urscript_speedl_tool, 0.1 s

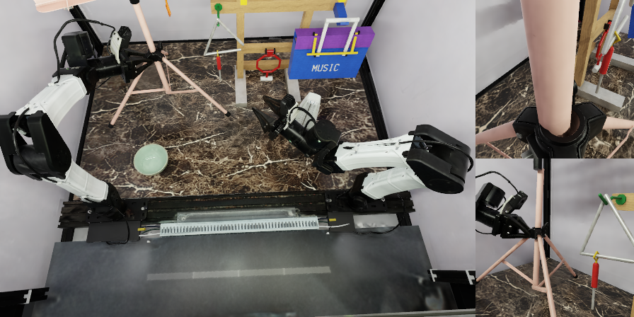R 61 614 418, -75 -20 63, 64 0 76, 44. L -292 637 605, 80 30 52, 56 -5 -83, 20. Camera 878, -1 92 38, 100 1 0

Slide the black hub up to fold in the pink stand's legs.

speedl(in_tool([0.000, 0.000, 0.000, 0.00, 0.00, 0.00]), a=5) # right
rq_move(134) # right
speedl(in_tool([-0.004, 0.021, 0.008, -0.20, 0.01, 0.06]), a=5) # left
rq_move(255) # left
